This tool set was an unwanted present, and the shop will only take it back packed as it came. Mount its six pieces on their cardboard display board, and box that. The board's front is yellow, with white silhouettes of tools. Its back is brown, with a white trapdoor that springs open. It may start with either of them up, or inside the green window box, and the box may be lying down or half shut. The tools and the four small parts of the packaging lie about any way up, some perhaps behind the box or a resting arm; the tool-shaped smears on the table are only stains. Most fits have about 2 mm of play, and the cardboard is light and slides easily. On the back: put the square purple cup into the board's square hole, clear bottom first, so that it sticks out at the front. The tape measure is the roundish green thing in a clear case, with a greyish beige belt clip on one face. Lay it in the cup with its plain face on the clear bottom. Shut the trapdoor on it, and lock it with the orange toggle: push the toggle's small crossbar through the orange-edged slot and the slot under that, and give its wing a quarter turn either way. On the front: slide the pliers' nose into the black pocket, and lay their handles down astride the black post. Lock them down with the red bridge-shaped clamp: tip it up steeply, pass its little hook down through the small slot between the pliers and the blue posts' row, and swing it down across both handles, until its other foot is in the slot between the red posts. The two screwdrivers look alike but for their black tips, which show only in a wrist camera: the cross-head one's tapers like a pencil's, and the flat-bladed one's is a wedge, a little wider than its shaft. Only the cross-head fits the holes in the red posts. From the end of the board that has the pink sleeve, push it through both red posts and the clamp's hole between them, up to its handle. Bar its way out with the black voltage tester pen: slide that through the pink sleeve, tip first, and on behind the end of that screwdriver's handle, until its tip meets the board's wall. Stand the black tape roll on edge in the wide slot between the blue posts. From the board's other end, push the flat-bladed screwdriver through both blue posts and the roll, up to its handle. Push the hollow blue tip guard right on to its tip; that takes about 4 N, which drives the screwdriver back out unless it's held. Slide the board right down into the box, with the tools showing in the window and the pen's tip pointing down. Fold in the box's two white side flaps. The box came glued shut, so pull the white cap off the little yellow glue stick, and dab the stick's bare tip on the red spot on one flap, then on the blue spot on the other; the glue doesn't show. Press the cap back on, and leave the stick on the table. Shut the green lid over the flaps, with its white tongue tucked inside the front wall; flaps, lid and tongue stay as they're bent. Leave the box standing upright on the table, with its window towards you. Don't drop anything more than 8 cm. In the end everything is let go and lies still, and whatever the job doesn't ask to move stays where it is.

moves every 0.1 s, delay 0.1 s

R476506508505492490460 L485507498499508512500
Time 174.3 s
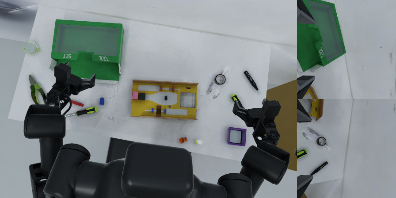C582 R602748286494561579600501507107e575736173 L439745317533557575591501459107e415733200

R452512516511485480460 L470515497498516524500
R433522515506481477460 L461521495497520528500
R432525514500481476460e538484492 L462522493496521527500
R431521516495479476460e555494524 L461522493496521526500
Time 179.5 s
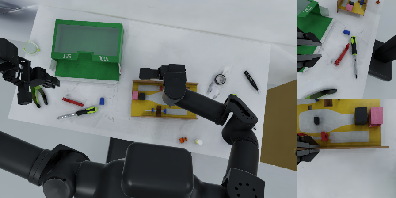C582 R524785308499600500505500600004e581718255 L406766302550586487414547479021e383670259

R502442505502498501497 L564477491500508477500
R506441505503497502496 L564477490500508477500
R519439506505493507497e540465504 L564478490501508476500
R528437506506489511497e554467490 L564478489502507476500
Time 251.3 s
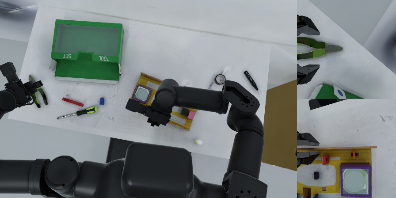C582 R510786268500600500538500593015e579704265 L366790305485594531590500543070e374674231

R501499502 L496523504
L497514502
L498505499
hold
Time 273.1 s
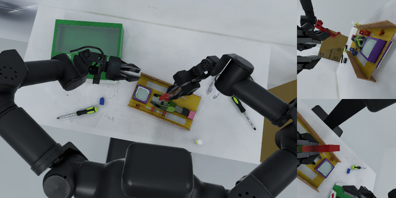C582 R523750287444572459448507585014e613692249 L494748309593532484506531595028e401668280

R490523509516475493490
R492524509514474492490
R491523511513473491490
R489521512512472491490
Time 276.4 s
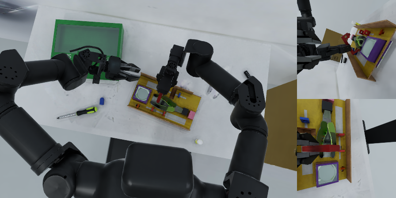C582 R517776296480587455407498537014e581701266 L493748310593532484506531595028e401668280

hold
R502500499
R503499498
R503499498
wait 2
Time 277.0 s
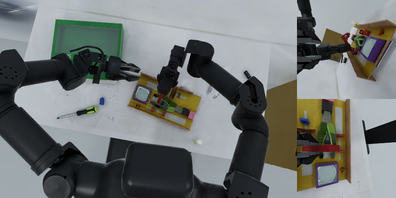C582 R518776296480587455407498537014e582701266 L493748310593532484506531595028e401668280

hold
R500501500
R500502501
R500503501
R499504500
R499504500
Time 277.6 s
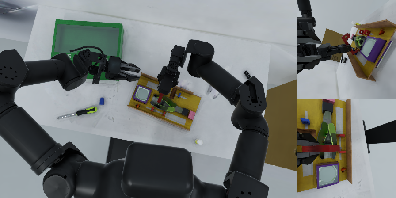C582 R518777296480587455407498537014e582702266 L493748310593532484506531595028e401668280

R500504500
R500503501
R500503501
hold
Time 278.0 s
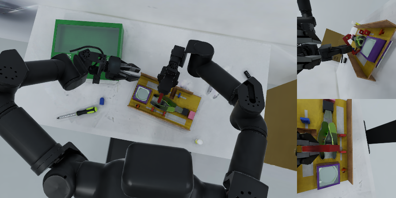C582 R518778296480587455407498537014e581702266 L493748310593532484506531595028e401668280

hold
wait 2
R498500498503500498490
R497500496506500496490
R498499495508500496490
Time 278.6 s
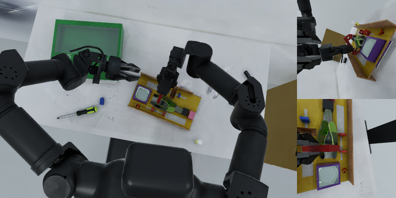C582 R518779296482589457407499537014e582702266 L493748310593532484506531595028e401668280

R499498495510500496490
R498499495511499496490
R498499494511499496490
R498499493511500496490
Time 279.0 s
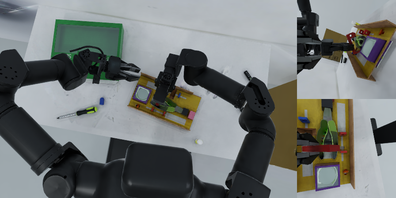C582 R517779294488595471407500537014e588700264 L493748310593532484506531595028e401668280

R498499493511500496490
R498500493512499496490
R498501493513499495490
R497501492513500495490e505507494
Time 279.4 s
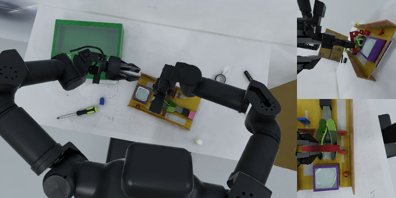C582 R516780292495599489407499537014e592699262 L493748310593532484506531595028e401668280

R497501492512500495490e503509494
R498501493506500498490
R499501495506500498490
R500502497509500497490
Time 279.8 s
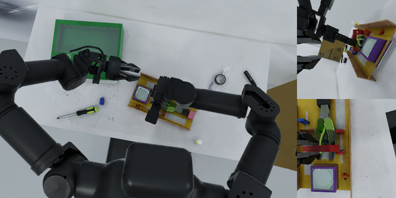C582 R515780290501600504407499537014e593702261 L493748310593532484506531595028e401668280

R499503494509499496490
R498502495508500496490
R498502495507500497490
R498502496507500498490
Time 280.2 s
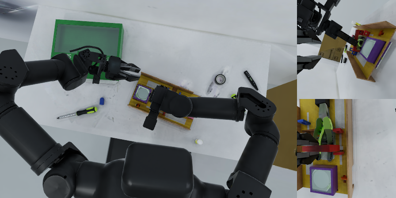C582 R515781290506598517407500537014e592703260 L493748310593532484506531595028e401668280

R499501497505500498490
R499501498503500499490
hold
hold
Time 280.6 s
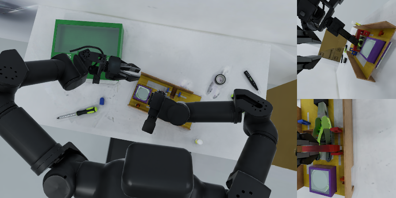C582 R515782289508597523407499537014e591704260 L493748310593532484506531595028e401668280

hold
hold
R500500500502500499490
R500502500505500498490
R499502498506500497490
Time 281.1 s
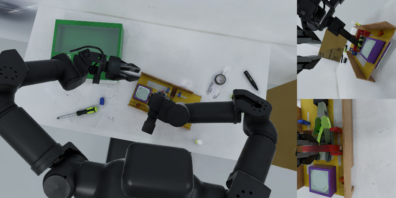C582 R515782289510596527407499537014e590705260 L493748310593532484506531595028e401668280

R499502497505500497490
R499502497505499498490
R499502498505499498490
R499502499504500498490
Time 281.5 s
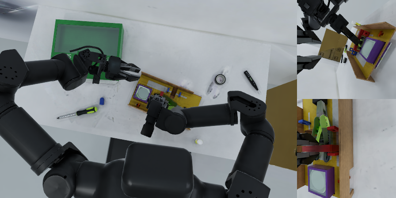C582 R515783288513593535407500536014e588707260 L493748310593532484506531595028e401668280

R499502499504500499490
hold
hold
hold
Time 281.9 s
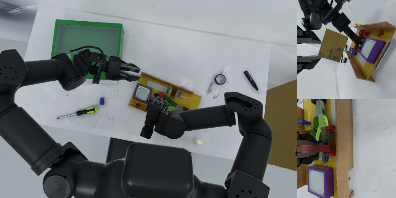C582 R515784288514591538407499536014e587708260 L493748310593532484506531595028e400667280

hold
R500499500500500500514 L476510488502499509537
R500499500500500500508 L451521476504498517537
R500500500500500500506 L440522471505496520526
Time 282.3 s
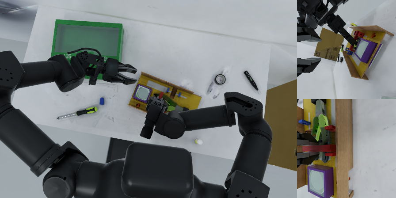C582 R515784288514591538407499536018e587708260 L487752306590541485502529596048e397665276

L442520471505496519509
R499490497 L444519472505497518500
R497480492 L444520473505497519500
R496478493 L443520473505497519500
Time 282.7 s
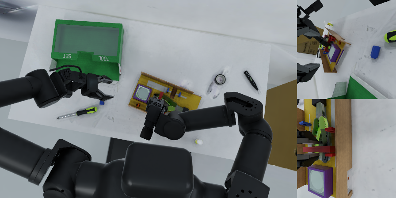C582 R514781286514592537407500536022e588707260 L462762294574566493491521597065e385658261

R497481496 L442520471505497520500
R522481501494504507500e532479495 L440522470504497520500
R546480505487508513500e563469479 L441522468504497520500
R566482515484511514500 L441523467504497520500
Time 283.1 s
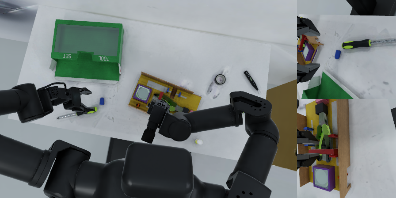C582 R518774283509595529408496539022e595702258 L437772284552585502482508598065e386647257

R569487517483511515500 L441523466503498520500
R574489520482512515500 L466514478501499512500
R575491521481513514500 L491504490499500503500
R576491522481513512500
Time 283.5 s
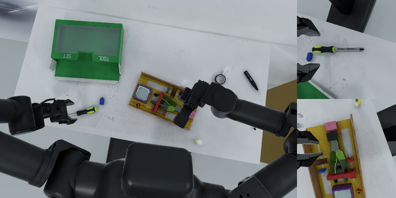C582 R545771286488599500416490553022e619689243 L419779274532594507478500598065e388643257

R575492521480512511500e509497487
R575493520479512510500e498506501
R575496518478513510500
R545499512488508505500
